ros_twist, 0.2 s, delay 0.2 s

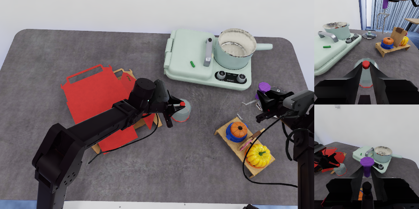R 366 -352 249, 87 39 -29, 41 -91 0, 20. L 396 -117 117, 22 -89 -40, -97 -24 0, 19. Camera 0 2 850, 48 -4 -88, -2 -100 3

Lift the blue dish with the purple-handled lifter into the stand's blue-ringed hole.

right_twist: {linear: {x: 0.016, y: -0.115, z: -0.058}, angular: {x: -0.11, y: 0.39, z: -0.34}}
right_gripper: {position: 0.000}
left_twist: {linear: {x: 0.000, y: 0.000, z: 0.000}, angular: {x: 0.00, y: 0.00, z: 0.00}}
left_gripper: {position: 0.000}
